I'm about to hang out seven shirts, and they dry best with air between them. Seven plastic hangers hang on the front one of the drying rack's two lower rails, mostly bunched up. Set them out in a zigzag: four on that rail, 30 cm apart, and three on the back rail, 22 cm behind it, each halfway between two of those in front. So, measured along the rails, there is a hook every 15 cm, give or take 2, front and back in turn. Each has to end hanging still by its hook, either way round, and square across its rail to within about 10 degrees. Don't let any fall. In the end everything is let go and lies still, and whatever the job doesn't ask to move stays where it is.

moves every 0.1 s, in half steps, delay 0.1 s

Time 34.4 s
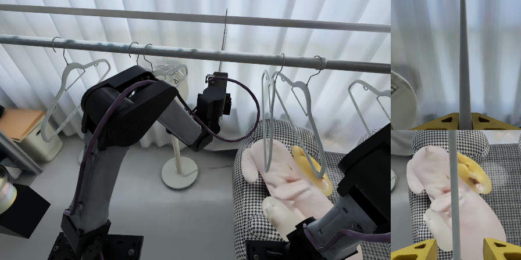C548 R620589324514574566598498482029 L517607395517508598598503482006

R386516505524480506500 L492520473479498502495
R391518511527480506500 L489520476480498503495
R399512515530480500500 L492522476479498505495
R402508517531478499500 L494522478480498506495
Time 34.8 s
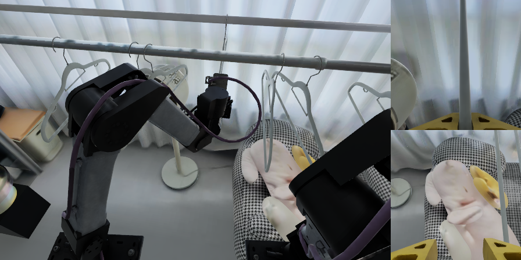C548 R604590324508565576599500489029 L516607390518515597598502482006

R402508520530480500500 L494516480482498505495
R406508519527482503500 L494512483483498506495
R418510517523486505500 L494512486483498506495
R431510512519490506500 L495514490486498506495
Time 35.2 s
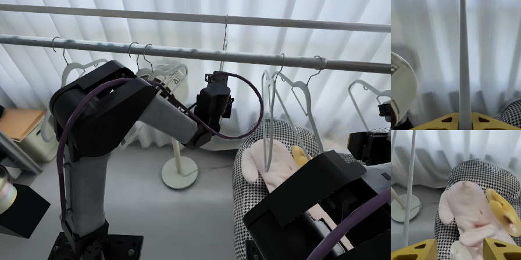C548 R588590327501552586600497500029 L516604388518520596598502481006

R442512512512494508500 L497514492487498505495
R449514510509496508500 L498516493489498503495
R458514507506498508500 L500516494490498505495
R469518504503500508500 L500516497490498505495
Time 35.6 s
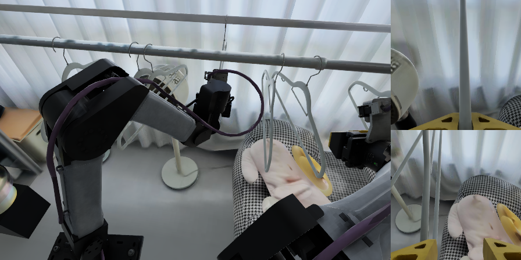C548 R581590328498546589600497504029 L515604387518522596598502481006

R475518504500502508500 L500518497492498503495
R477520504500502508500 L501518499492498503495
R480522501499502507500 L501518499492498503495
R484522499499504504500 L501518499493498504495
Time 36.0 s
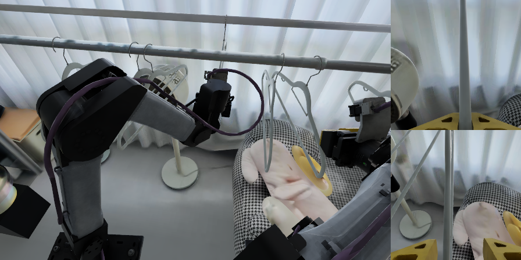C548 R576589329495542591600498507029 L515603386518523596598501481006

R484522499 L501520499493498504495
R490524499496504504500 L501520499493498504495
R497524497496506504500 L501518499493498504495
R503524497494506503500 L501518499493498504495
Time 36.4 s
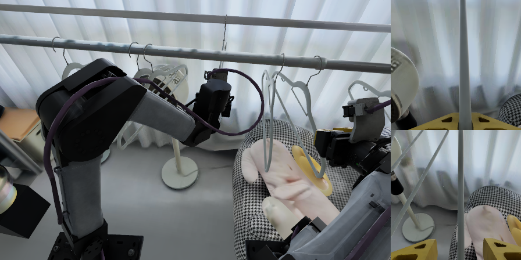C548 R574589330494541591600498508029 L515603386518523596598501481006

R503524497494506503500 L501518499493498504495
R503522497494506503500 L501520499493498504495
R503522497494504503500 L501520499493498504495
R503524497494504503500 L501518499493498504495
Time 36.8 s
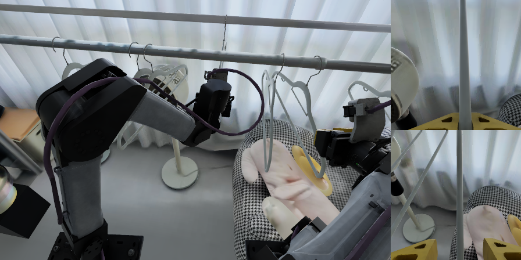C548 R574589330494541591600499507029 L515603386518523596598501481006

R501524496494504503500 L500520500493498504495
R501524496494504503500 L500520500493498504495
R500524497494504503500 L500518500493498504495
R500524497494504503500 L500518500493498504495
R500524497494504503500 L500520500493498504495
R501524496493504502500 L500520500493498504495
R501524496493504502500 L500520500493498504495
R501524496493504502500 L500520500493498504495
R501524496493504502500 L500520500493498504495
R501524496493504502500 L500520500493498504495
R500522497494504503500 L500520500493498504495
R500514497 L500518500494500503495
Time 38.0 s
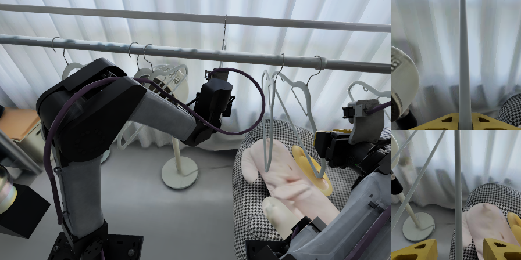C548 R574591330495542591600499506029 L515603386517524596598501482006

R500506500 L500520500494500503495
R500500500 L499520499496500504495
L499520499496500504495
L499520499496500504495
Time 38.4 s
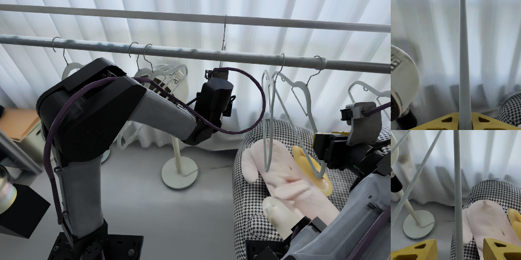C548 R574592330495543590600500505029 L516603386517524596598501483006

L499520499496500504495
L499520499496500504495
R499506501503500500500 L499516499496500504514
R499512504506500500500 L499514499496500504509
R497524509510500501500 L499508499496500504522
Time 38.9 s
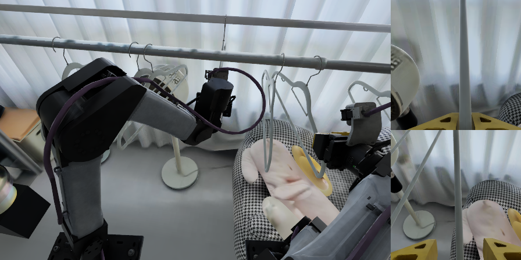C548 R574592330495543590600500505029 L515604386516525595598502483011

R498526514514500500500 L500494500500500500514
R501526517518500498500 L498484482501500499509
R502522518521500498500 L496478463
R506516520520500497500 L492474438503500494500
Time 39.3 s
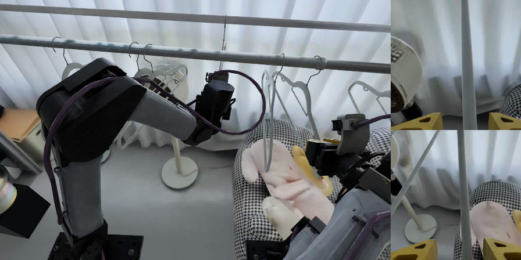C548 R573601331495539592600502504029 L515607384515530594598505482029

R505510518521498495500 L485470423504500493500
R505496515518498495500 L472464419497498494500
R503488511514498494500 L462464421490496496500
R500480508511496494500 L464468439490496496500
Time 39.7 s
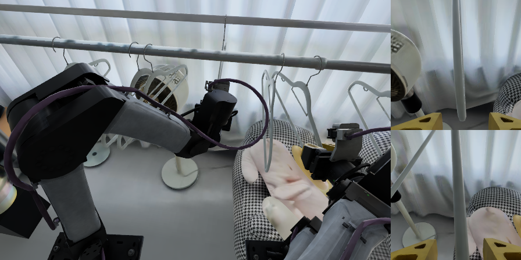C548 R574605332496533594600502503029 L513604370517532593598504480029

R497484506508496497478 L454474441482496499500
R497488503507496498478 L444488440473498505500
R496492502504496498489 L440492435469498507500
R496494502504496498494 L430490446468504508500
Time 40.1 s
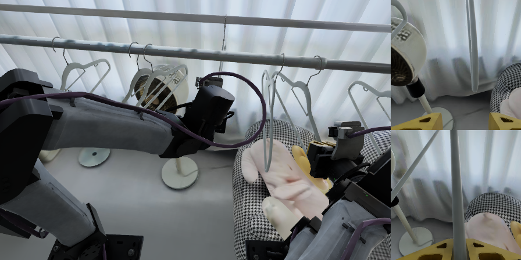C548 R574603333497532595600500503006 L506597362516540590598502482029

R496494502504496498494 L424496456465510508500
R496494502504498498495 L421496464465514508500
R497492500 L414494474466516507500
R499488501 L419492476466522510500
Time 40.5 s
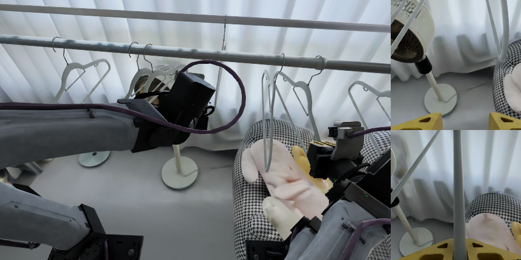C548 R574603333496531595600501504005 L493595356516554582598502480029

R499486501 L421490476466526510500
R501478501 L427482475468530508500
R501472501 L431476474471532508500
R503464500 L434476471471532508500
